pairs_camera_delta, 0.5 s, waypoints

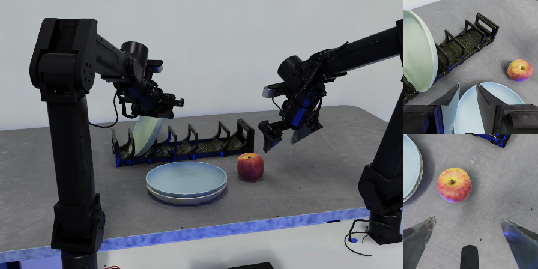R 193 24 1261, -29 70 65, 80 -20 57, 90. L -89 -46 1268, 41 38 83, 88 9 -47, 24. Camera 558, 0 -94 -34

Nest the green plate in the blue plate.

R: position x=+0 y=+0 z=+0 grip=+1 | L: position x=-36 y=-66 z=+94 rotation rx=-11.4 ry=-11.3 rz=-29.4 grip=+1
